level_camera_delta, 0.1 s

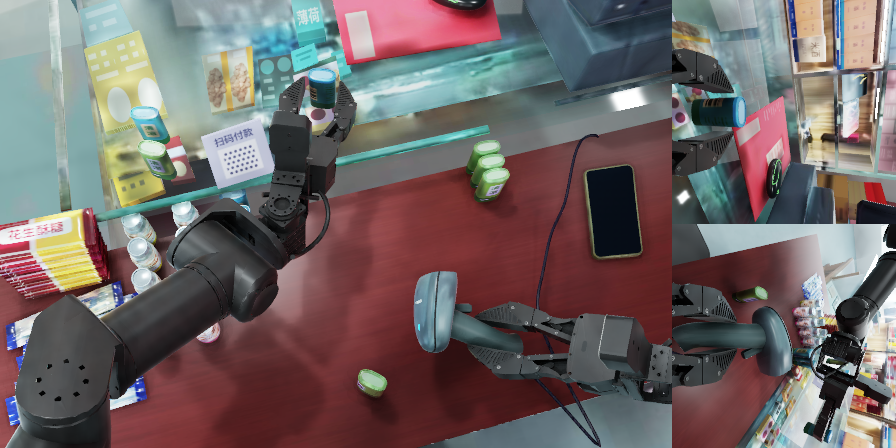R 189 888 188, -80 54 27, 30 -2 95, 34. L -21 873 544, 13 30 95, 99 1 -14, 50. Camera 1014, 0 93 36, 100 0 0

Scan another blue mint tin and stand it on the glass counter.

R500500500500500500466 L500496501500500499508
